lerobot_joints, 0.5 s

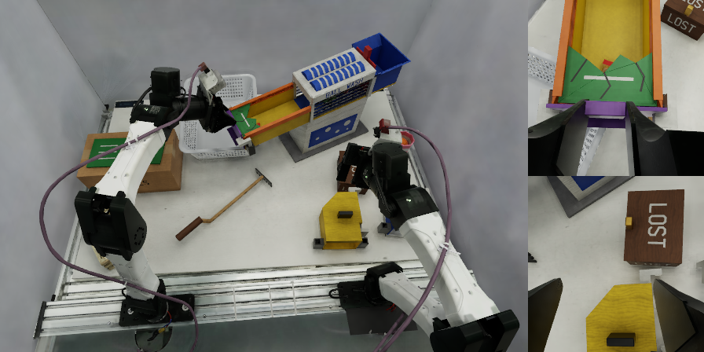R joints 11 52 50 -32 9 20, 285 -262 216, 84 0 -54, -12 -97 -20, 84. L joints -14 106 102 -28 49 25, 446 71 278, 35 -87 -35, -92 -38 1, 34. Camera -141 10 932, 51 -3 -86, -7 -100 -1
{"right_j1.pos": 11.5, "right_j2.pos": 51.6, "right_j3.pos": 50.3, "right_j4.pos": -31.8, "right_j5.pos": 9.0, "right_j6.pos": 19.8, "right_grip.pos": 100, "left_j1.pos": -14.3, "left_j2.pos": 105.7, "left_j3.pos": 101.8, "left_j4.pos": -28.3, "left_j5.pos": 49.3, "left_j6.pos": 25.0, "left_grip.pos": 41}

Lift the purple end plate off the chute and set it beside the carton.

{"right_j1.pos": 11.5, "right_j2.pos": 51.6, "right_j3.pos": 50.3, "right_j4.pos": -31.8, "right_j5.pos": 9.0, "right_j6.pos": 19.8, "right_grip.pos": 100, "left_j1.pos": -14.2, "left_j2.pos": 101.3, "left_j3.pos": 103.3, "left_j4.pos": -29.1, "left_j5.pos": 50.1, "left_j6.pos": 25.3, "left_grip.pos": 36}
